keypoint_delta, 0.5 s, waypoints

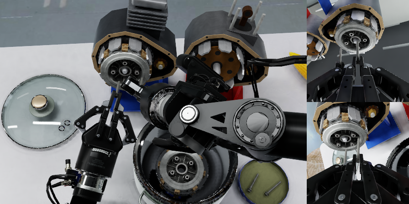R -28 642 356, -34 74 59, 76 58 -29, 9. L -79 653 351, 25 -19 95, -93 -32 18, 10. Camera 902, 0 89 46, 100 0 0

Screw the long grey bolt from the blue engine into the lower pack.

R539529482541540470514526456 L496430495556629478532622467
